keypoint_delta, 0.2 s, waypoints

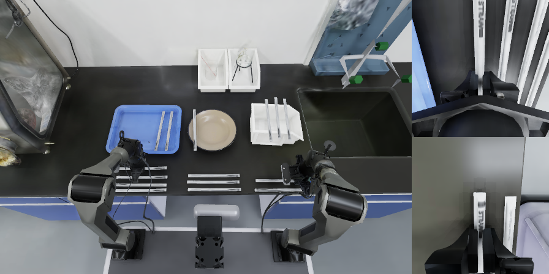R 366 948 324, 1 100 2, -1 2 -100, 4. L -294 947 380, -8 100 2, 1 2 -100, 5. Camera 970, -1 87 49, 100 1 0

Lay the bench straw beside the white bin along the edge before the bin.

R499508499499501491499500500 L501508498497500499497501489
